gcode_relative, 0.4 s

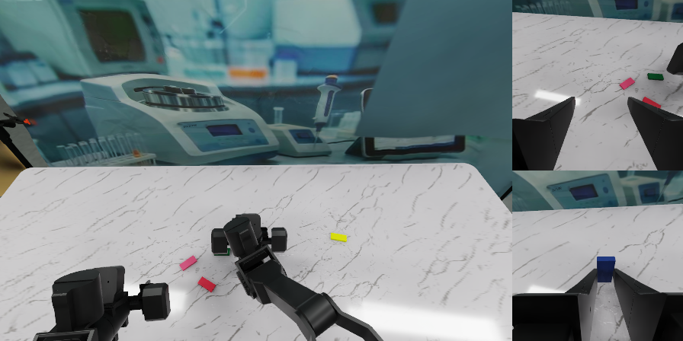R 517 18 48, 85 9 -51, 6 -100 -7, 16. L 328 252 130, 74 7 -66, 9 -100 -1, 63. Camera 110 -18 704, 69 2 -72, 0 -100 -2

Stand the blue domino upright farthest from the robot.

T1 G91 G1 X2.6 Y3.1 Z-6.9 A-2.7 B-4.4 C1.9 S10.0
T2 G91 G1 X0.0 Y0.0 Z0.0 A0.0 B0.0 C0.0 S64.6
